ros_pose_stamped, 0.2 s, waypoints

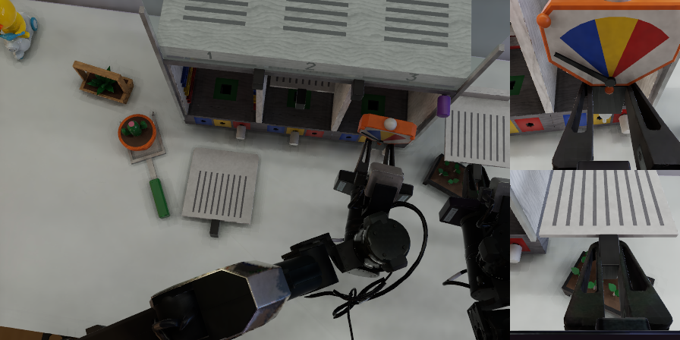R 394 -262 102, 94 4 -34, 4 -100 1, 14. L 409 -107 122, 99 -6 -10, -6 -100 1, 26. Camera 147 42 855, 25 4 -97, 16 -99 0
right_pose: {position: {x: 0.3936, y: -0.2620, z: 0.1023}, orientation: {x: -0.818, y: -0.018, z: -0.575, w: 0.009}}
right_gripper: {position: 0.0138}
left_pose: {position: {x: 0.4095, y: -0.1070, z: 0.1216}, orientation: {x: 0.740, y: -0.020, z: 0.672, w: 0.024}}
left_gripper: {position: 0.0263}

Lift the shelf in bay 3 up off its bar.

right_pose: {position: {x: 0.3939, y: -0.2619, z: 0.1020}, orientation: {x: -0.818, y: -0.019, z: -0.574, w: 0.009}}
right_gripper: {position: 0.0000}
left_pose: {position: {x: 0.4563, y: -0.1073, z: 0.1184}, orientation: {x: 0.740, y: -0.018, z: 0.672, w: 0.021}}
left_gripper: {position: 0.0001}
